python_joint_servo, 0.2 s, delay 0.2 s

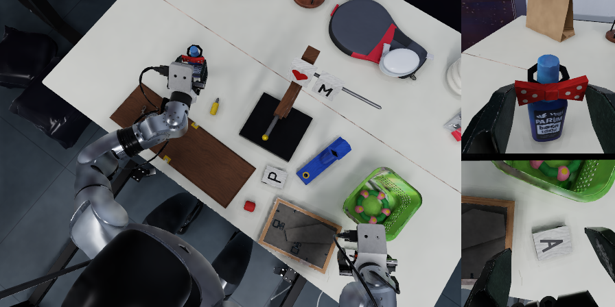R joints -12 -87 1 -15 32 61 42, 261 -306 97, 39 1 -92, 53 -82 21, 71. L joints -31 49 -26 -5 -58 13 55, 396 261 121, 89 42 -17, 42 -91 -4, 54. Camera 137 -44 833, 18 13 -98, 59 -81 0
right.servo_j([-0.207, -1.516, 0.012, -0.265, 0.567, 1.062, 0.731])
right.gripper.move(0.071)
left.servo_j([-0.533, 0.861, -0.455, -0.087, -1.007, 0.220, 0.965])
left.gripper.move(0.054)

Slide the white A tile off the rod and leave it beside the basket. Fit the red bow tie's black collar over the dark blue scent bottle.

right.servo_j([-0.381, -1.424, -0.080, -0.801, 0.600, 1.218, 0.284])
right.gripper.move(0.077)
left.servo_j([-0.504, 0.802, -0.498, 0.023, -0.922, 0.122, 0.908])
left.gripper.move(0.013)
